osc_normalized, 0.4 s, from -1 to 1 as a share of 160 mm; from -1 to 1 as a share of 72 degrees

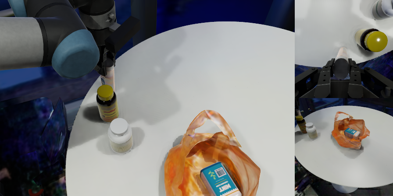R 409 201 111, 0 0 -100, -82 -58 0, 27. Camera 326 -328 730, 19 53 -83, 94 -34 0

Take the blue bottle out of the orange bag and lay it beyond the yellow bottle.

[0.037, -0.117, 0.295, 0.003, -0.003, -0.017, -0.68]
